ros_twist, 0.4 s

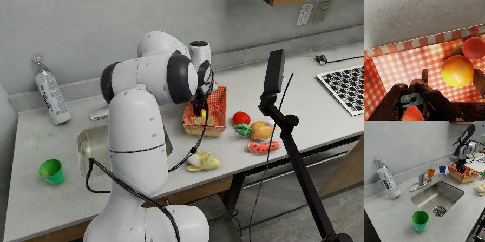R 541 -382 38, -8 -5 -100, 75 -66 -3, 63. Camera -202 0 881, 63 -24 -73, -36 -93 0

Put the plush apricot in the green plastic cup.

twist: {linear: {x: 0.001, y: 0.000, z: -0.001}, angular: {x: 0.00, y: 0.00, z: 0.00}}
gripper: {position: 0.062}
